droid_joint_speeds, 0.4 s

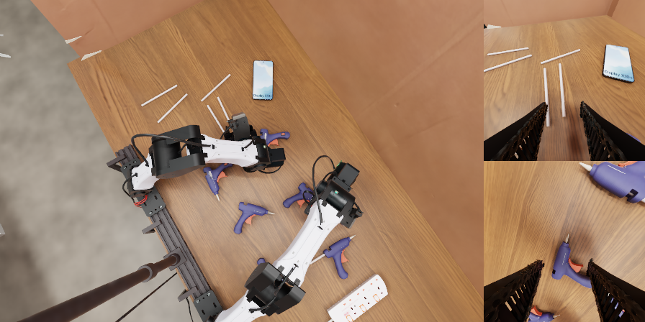R joints 21 137 126 -76 8 85, 468 -104 91, 16 -11 -98, -89 -45 -9, 61. L joints -22 122 78 -60 -57 -106, 366 259 65, 17 82 -54, 98 -21 -1, 45. Camera 218 -18 999, 11 17 -98, 85 -52 1

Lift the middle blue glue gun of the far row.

[0.10, 0.15, 0.28, -0.18, 0.04, 0.44, 0.31, 0.00, 0.00, 0.00, 0.00, 0.00, 0.00, 0.50]
